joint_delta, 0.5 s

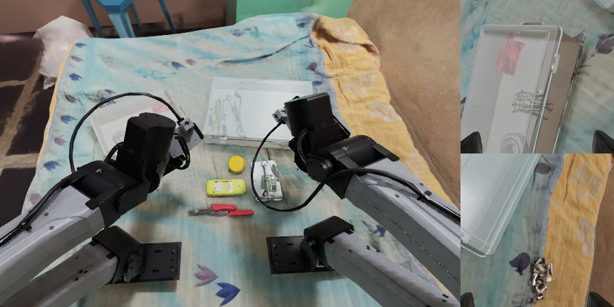R joints 20 50 31 -32 41 -29, 253 -239 182, 67 -46 -58, 23 -62 75, 61. L joints -33 49 25 -19 -28 39, 261 137 163, 80 4 -59, -50 -50 -71, 61. Camera -34 -3 603, 49 -4 -87, -5 -100 1

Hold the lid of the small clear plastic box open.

R500500500500500500501 L687507598324607353499
